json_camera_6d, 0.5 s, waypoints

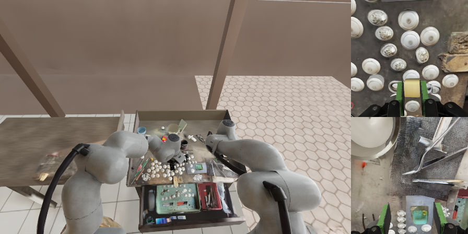R 283 274 1097, -3 71 71, 15 70 -70, 62. L -28 368 1126, -5 73 68, 9 69 -72, 24. Camera 1099, 3 -70 -71
{"right": {"position": [0.283, 0.274, 1.097], "rotation": [0.989, -0.082, 0.126, 0.147, 0.703, -0.695], "gripper": 0.062}, "left": {"position": [-0.028, 0.368, 1.126], "rotation": [0.994, -0.026, 0.102, 0.092, 0.686, -0.722], "gripper": 0.024}}

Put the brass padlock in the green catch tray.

{"right": {"position": [0.283, 0.274, 1.097], "rotation": [0.989, -0.081, 0.127, 0.147, 0.704, -0.695], "gripper": 0.062}, "left": {"position": [0.015, 0.394, 1.081], "rotation": [0.992, -0.065, 0.111, 0.124, 0.705, -0.698], "gripper": 0.000}}
